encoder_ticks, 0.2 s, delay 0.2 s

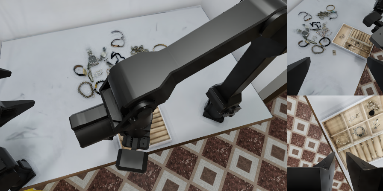R joints 47 91 70 -69 0 31, -24 -39 106, 0 -1 -100, 89 -45 1, 16. L joints 2 41 70 -75 3 2, 81 157 283, 30 -62 -73, -89 -45 1, 86. Camera -145 -10 555, 45 -15 -88, -32 -95 0
2588,3082,2843,1259,2048,2406,16,2074,2518,2841,1193,2076,2072,86

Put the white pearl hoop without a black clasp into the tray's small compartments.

done
